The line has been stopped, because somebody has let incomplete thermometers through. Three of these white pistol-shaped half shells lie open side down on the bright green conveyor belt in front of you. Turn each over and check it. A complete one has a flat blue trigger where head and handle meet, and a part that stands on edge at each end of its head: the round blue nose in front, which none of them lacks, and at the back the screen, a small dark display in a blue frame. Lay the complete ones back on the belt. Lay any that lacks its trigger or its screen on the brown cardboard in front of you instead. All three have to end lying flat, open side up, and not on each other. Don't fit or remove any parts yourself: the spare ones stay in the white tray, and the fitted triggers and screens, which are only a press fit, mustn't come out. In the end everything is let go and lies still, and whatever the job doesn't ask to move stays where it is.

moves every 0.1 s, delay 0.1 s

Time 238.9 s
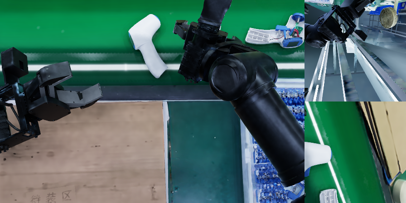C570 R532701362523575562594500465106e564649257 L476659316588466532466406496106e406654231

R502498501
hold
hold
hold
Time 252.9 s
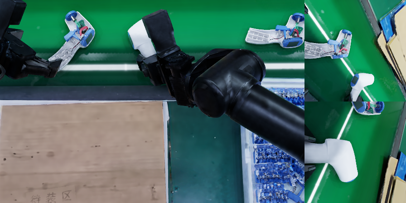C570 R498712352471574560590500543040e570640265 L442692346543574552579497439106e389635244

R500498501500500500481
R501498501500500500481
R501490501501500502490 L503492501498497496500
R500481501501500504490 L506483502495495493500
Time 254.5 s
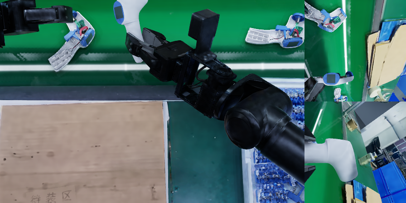C570 R489683350430526567569551552040e581648249 L454670351559570541580442483106e404636259

R491483494502500519490 L515479508492492487500e507497508
R491483494502500519490e484515484 L514480508492492488500e502496506
R491484493503499519490e481515485 L511483507491492490500
R492483494503500520490 L513483507491492489500
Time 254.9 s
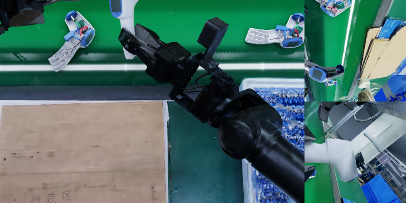C570 R486675348425502566551565556040e577653244 L460662353565565539570429501106e408635262

R491483495502500520490 L514481508491492488500
R490482495502499519490 L514481507491491488500
R491482495502499519490 L514481507491491489500
R491482496503500519490 L515482506492492488500
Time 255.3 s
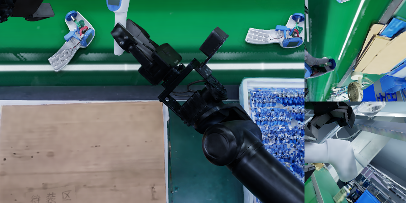C570 R482666346427477565531573561040e568657242 L464655356570560539557421521106e413637263

R491482496503500519490 L515481506492492488500
R491481497502499520490 L515482506491492488500
R493483499502500517490 L514483506493493489500e504504498
R494486500501500513490 L512486505494494491500e499502498
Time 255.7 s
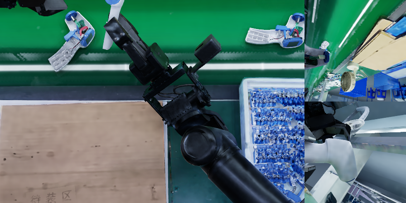C570 R479658344436454562510575566040e558658241 L470647359574554540540416538106e417640262

R497492501501500507490e495497506 L506494501497497497500
R499497501e502497506 L504498499
hold
R502501501
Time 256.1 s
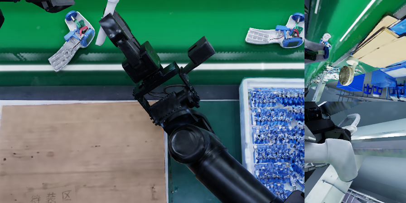C570 R477655344441447561503575567040e554658243 L472645359575552541534416543106e417641262

R502501501
R502500500
R502500500
hold
hold
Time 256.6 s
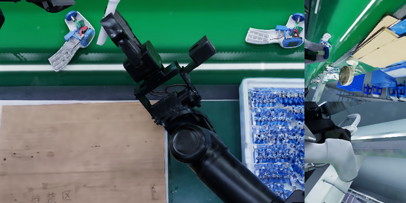C570 R478655345441448561503574567040e555658243 L472645359575552541534416543106e417641262

hold
hold
L512507507499501500462
L523514513499501500462
L521510510500501499470
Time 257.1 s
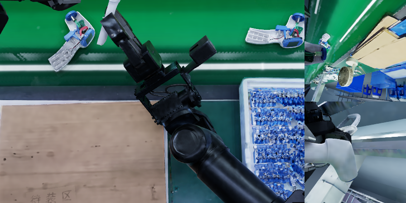C570 R478655345441448561503574567040e555658243 L474647361575552541534417543089e418640263

L517508508500500499489
Re507497507 L517510511e501492508
Re508496508 L517509508500501500491e499491508
R497499499 L509507505500501502491
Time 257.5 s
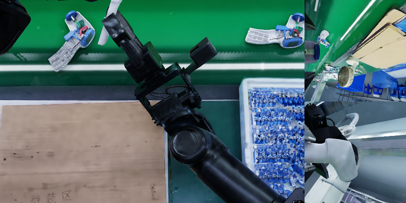C570 R478656345441448562503575566040e556657244 L483651365576551541533416543068e422638266

L503502504500500501460
L501499502500500500460
L500499501500500500471
L500500500500500500478
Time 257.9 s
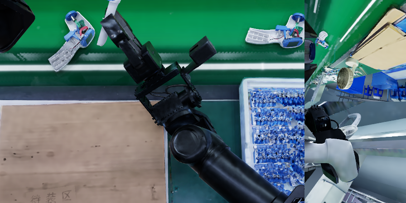C570 R478656344440448561503574567040e557657244 L484652366575552540535417543044e422636267

L501500500500500499478
L501500499500500500478
R501500500500500500523 L500501500
R501500500500500500523 L500500500
